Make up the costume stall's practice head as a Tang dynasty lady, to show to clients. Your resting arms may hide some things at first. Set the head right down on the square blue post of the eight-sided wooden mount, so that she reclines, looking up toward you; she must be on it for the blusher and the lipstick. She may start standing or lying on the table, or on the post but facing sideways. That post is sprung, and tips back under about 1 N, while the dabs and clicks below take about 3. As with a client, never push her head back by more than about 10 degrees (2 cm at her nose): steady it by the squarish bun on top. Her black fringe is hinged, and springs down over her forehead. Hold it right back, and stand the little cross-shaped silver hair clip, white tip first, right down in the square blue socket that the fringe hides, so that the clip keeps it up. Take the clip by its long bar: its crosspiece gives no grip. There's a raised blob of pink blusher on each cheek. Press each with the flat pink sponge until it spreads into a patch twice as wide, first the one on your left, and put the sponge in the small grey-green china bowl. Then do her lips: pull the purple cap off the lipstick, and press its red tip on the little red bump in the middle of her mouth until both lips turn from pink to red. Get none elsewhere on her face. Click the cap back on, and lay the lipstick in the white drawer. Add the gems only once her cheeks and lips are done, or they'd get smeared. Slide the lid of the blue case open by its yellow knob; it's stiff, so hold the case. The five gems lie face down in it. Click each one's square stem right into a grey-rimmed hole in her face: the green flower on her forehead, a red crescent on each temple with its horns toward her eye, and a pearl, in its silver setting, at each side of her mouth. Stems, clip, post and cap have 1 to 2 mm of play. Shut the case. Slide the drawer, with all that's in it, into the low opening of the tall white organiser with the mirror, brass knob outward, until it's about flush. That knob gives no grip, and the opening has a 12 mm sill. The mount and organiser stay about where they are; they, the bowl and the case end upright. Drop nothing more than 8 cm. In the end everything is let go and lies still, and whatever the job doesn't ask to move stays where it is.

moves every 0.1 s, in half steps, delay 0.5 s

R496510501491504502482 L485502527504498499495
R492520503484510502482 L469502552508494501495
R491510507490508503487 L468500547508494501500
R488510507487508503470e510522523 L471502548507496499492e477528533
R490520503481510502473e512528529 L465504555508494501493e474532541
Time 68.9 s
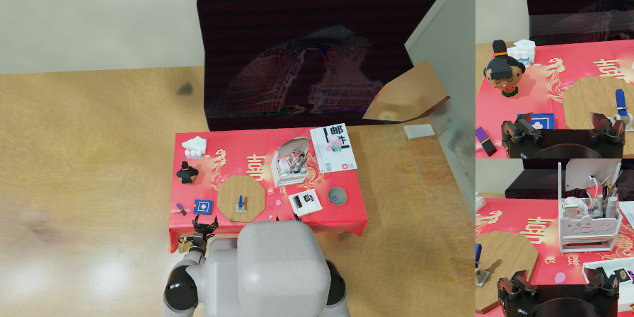C566 R558830317484559579598503518088e591753175 L456829315509557581600499490088e435755171

R483516508484508502482 L460502566511494501495
R489512506490508503500 L476502544507496499500
R489512506487508503476e506526528 L470502546507496502492
R490520503481510502476e509532538 L466502557508494501493
R485516509484510502483 L459502568510494500495
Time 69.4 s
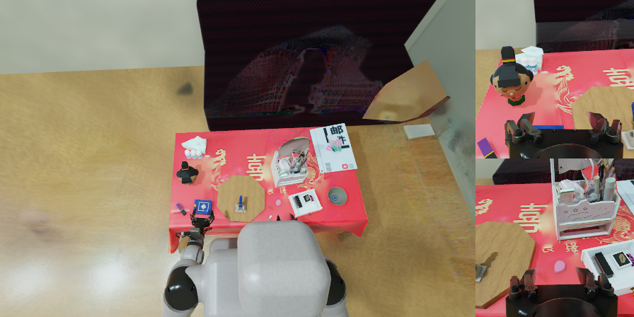C566 R557836317489570571599507509048e589758179 L448829327505552585600500495078e434761177

R486512505490506503500 L472502545507496499500e484522535
R490516503487508503500e563518558 L469502545508494501488e484520535
R493522501481510502500e592522586 L467504556508494501488
R489518509483508501500 L462504565510494500492
R491514507488506501500 L473502546507496499500
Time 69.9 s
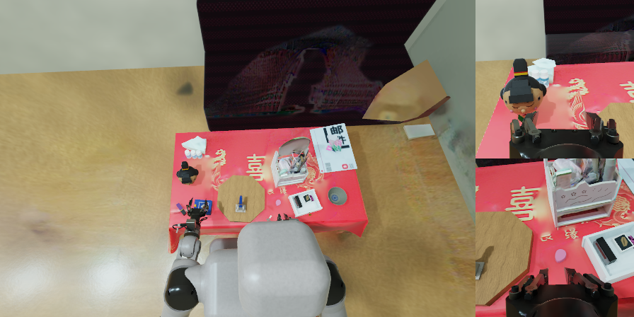C566 R555840318494579560600509498022e590766188 L441830341501545589600500499071e432769186

R491516505486506501500e527518558 L472504545506494501500
R491522502481508502500e528520569 L467502556510494500500
R490520510483510501500 L460502566511494501500e491524557
R494514505488508501500 L470506543506496501500e488514540
R490516503487508503500e500516543 L472502545507496499500
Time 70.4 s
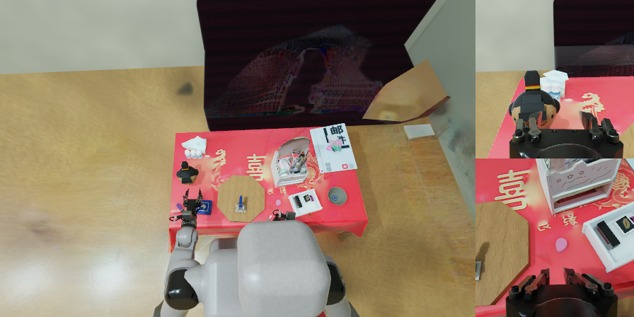C566 R552844319496587550599511488021e597772201 L433831353497539592600500503059e431776197

R490524500483510501500e496520554 L466504554510494500500
R491522507483512501500 L462504565510492500500
R491516502488508501500 L476504541506496501500
R491522505484512502500e492516549 L480502533506496501500e490506533
R487532500474520502500e486520569 L477504536506496501500e488506537
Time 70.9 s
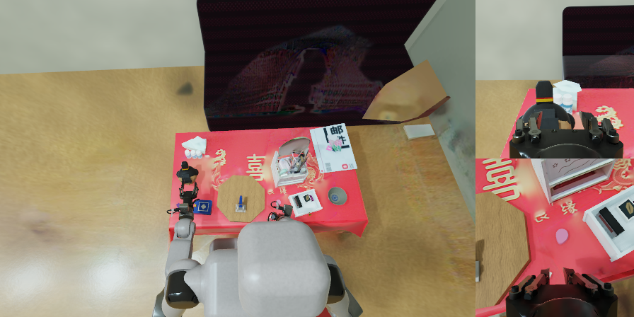C566 R550850318498593536597511478021e598778214 L425831366493532595600500507059e430780207

R493520508484512499500 L484502528
R487522503487514500500 L493500511
R484528492483520501500e492508545
R483522498487518503500e509502551
R498516497493514498500
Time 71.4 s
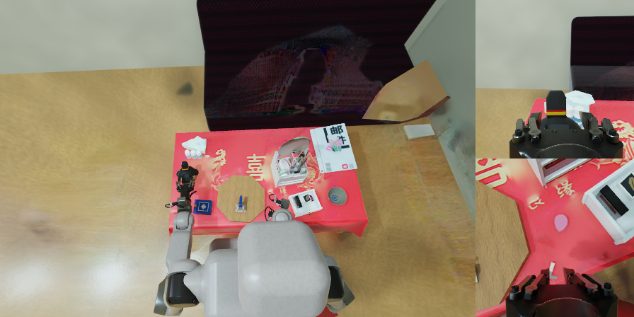C566 R548855318500598519593507465021e595782225 L419832377488525596599500512059e430783217

R491514489496516498500
R489512489497514500500e512496519
R490510487497512500500e521494524
R496506495499510496500 Le488496501
R491508492498510497500 Le487496503
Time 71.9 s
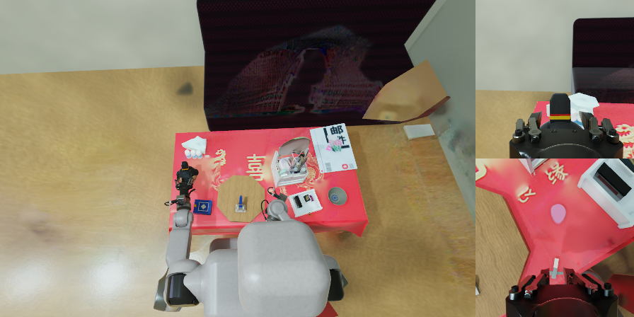C566 R544860318501600509587503451021e592785235 L418832378488525596599500512059e429784219

R491508492499512498500
R499506496499506498500
R499502496
hold
Re496502495
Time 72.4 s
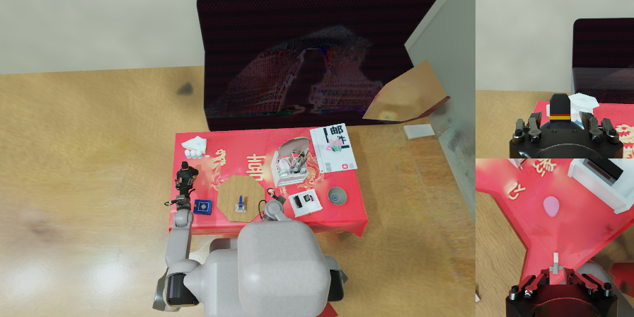C566 R541862316503600507581502441021e593785238 L418832378488525596599500512059e429784219

Re494502492
Re494502492
R503522500 L497504522
R506544501 L495510542
R509550498 L496510546
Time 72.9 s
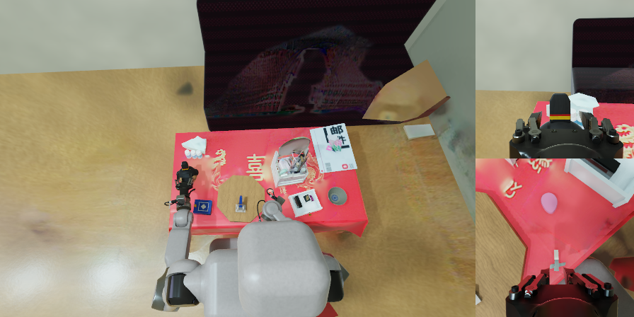C566 R541863315504600506579501439021e595784241 L418832378488525596599500512059e428784221

R506546498 L498512542
R502532499 L499510528
R502520499e509496511 L499506518
R500510503e513494513 L502506509
R502506503 L502504506
R500504500502500499480 L504502502499500498460
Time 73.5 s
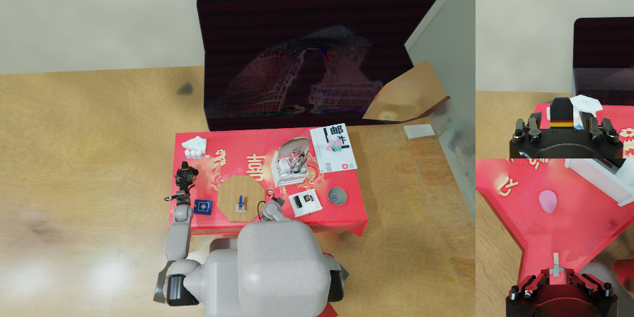C566 R542871316504600507579501438021e595784241 L416834387488525596599500513059e428785227

R500502500500500500480 L504500502499500498460
R500502500500500500489 L504498502500500500468
R500500500500500500495 L503498500500500500479
R500500500500500500495 L503498500500500500478
R500500500500500500495 L501498502500500500478
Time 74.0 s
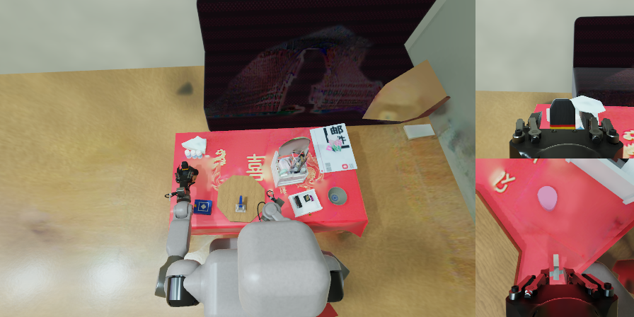C566 R542874316504600507579501439013e595784243 L416835389488525596599500513048e429785231

R500470500
R500442500
R499452506
R497466515507488502495e532484515 L504470499e484494492
R499468521510474500495e544478524 L507440499499502498490e478490484
R498476520510480500495 L508444501
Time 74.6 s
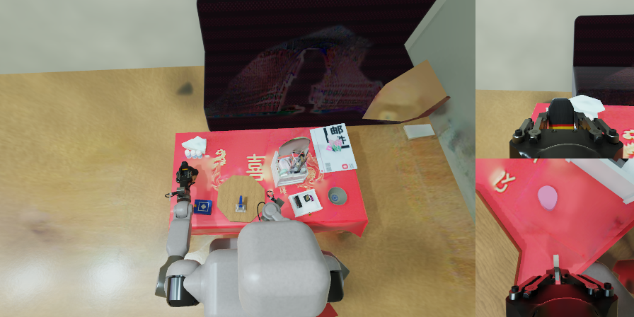C566 R543872315505600506579500439006e597783243 L416835389488526596599500513038e428785231

R494488515508484501495 L533464500494506499490
R499496516507480499495 L559486492485508497490
R499496518507476499495e530482519 L576476494485512497490
R498496514507484499495e526484520 L552478498490508497490
R500496513507484499495 L550482496490508497490
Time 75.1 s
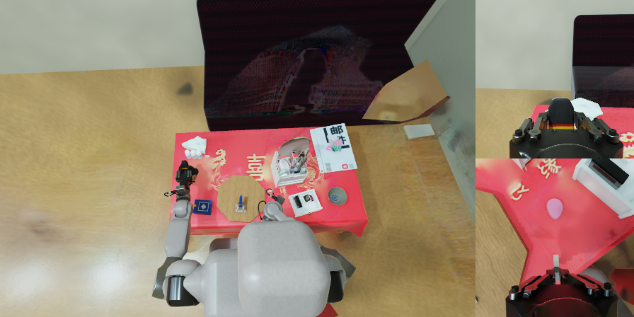C566 R542863319503599512586504449006e603780246 L418828389489528595599499512038e426784229

R497496515508480501495 L561486493485510497490
R500496520508478501495 L576478497484512495490
R500496513504484499495 L551478504490506497490
R500496513506484498495 L552480502492506496490
R497496515510480500495e527478522 L565486495485510497490
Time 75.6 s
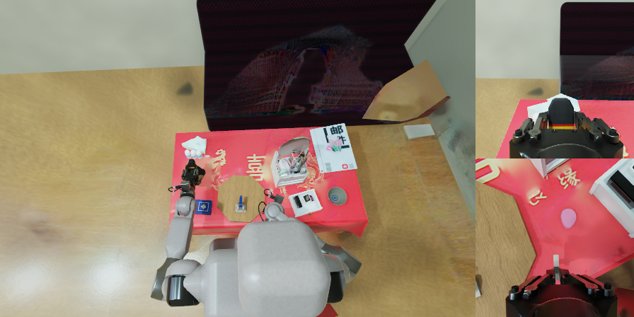C566 R542862322501598518593506463006e608777249 L431826387496541591600498505038e426784229

R499496516510478500495e534472527 L579480497484512495490e490498536
R501496514506484498495 L554478504490508497490e481494530
R497496512504484499495 L552484502490508500490
R497496515507480499495 L563492497483508498490
R502498516510478497495 L581486500482508496490e418452587
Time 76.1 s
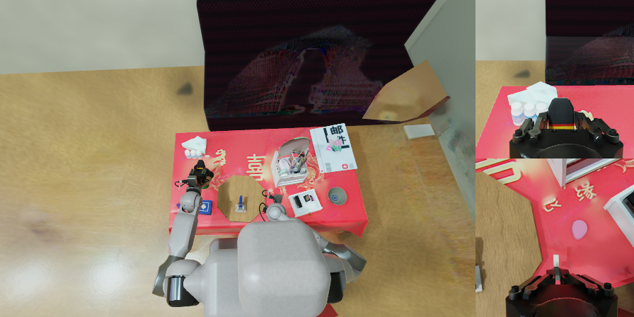C566 R541862325497597524598508480006e612774251 L446825385504554584600495498038e426784233

R497498510507486499495e522476526 L548486503490508503490
R498498507506486498495e523472530 L551490504490508503490
R498494517509480498495 L566502497483504501490e466458587
R497496515509476498495 L575496502481506502490e474452604
R500498510506484498495 L549494505488506504490
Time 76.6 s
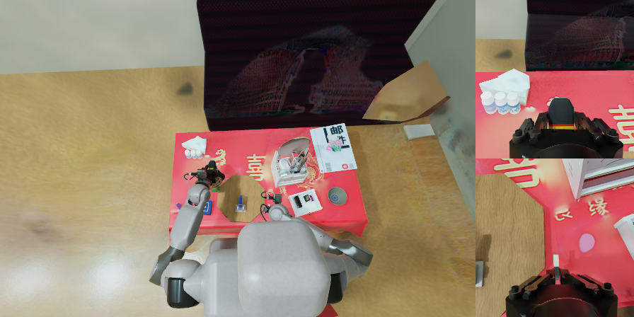C566 R541861330494595531600508497006e618769255 L462824384511566574599491494038e421781245

R501498507508486497495 L546500507486504505490
R499498511510482497495e517474522 L559514505479500506490e525474587
R499498511510478497495e519470528 L577510508479500506490
R500496510508486497495 L547502512488500504490
R501498507508486497495 L547510509486500505490e535480561
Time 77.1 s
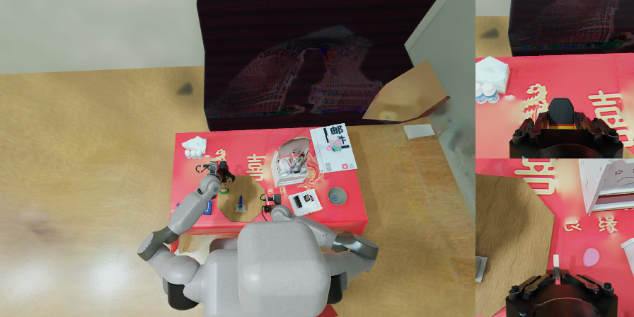C566 R541860333490593535599506513006e622763260 L477823384513575564599491490038e413772265

R499498511512478496495 L551522506480496510490e555476577
R500498510512478496495e513476520 L569516510482498509490
R500498510514474495495e513474523 L551514511485496507490
R499496516517470492495 L537514509486496505490e543472552
R501498514518470491495 L518508506494498505490e512464541
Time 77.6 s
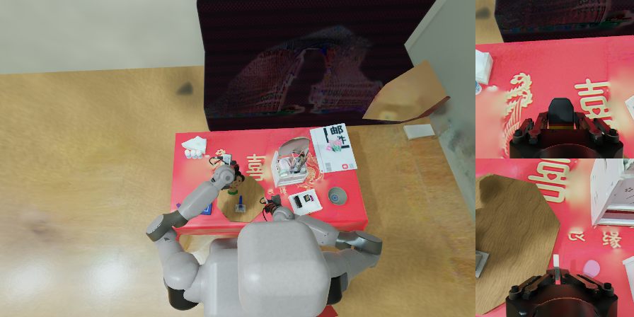C566 R540859335486590542596502528006e625758264 L489827384508586550600494493038e421767283

R498498514519468492495 L502498509
R500500513519468492495 L497500502
R503500513518470491495 Le484472518
R501498512518470491495 Le478462524
R500498513521470491495 L492496506
